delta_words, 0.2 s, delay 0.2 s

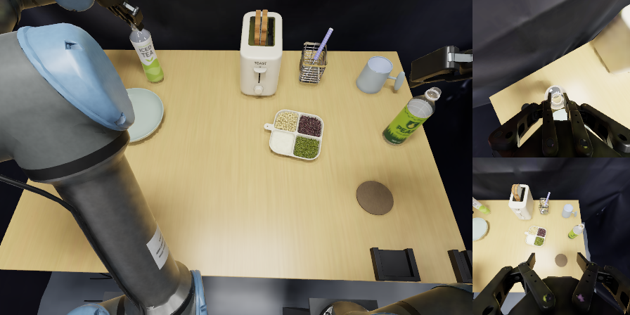R 310 318 296, 2 88 48, 100 -1 -3, 87. L -310 521 724, 19 94 29, 85 0 -53, 27. Camera 740, -2 89 46, 100 2 0

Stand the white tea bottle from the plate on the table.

L right 1 down 6 tipaway 0 close 27
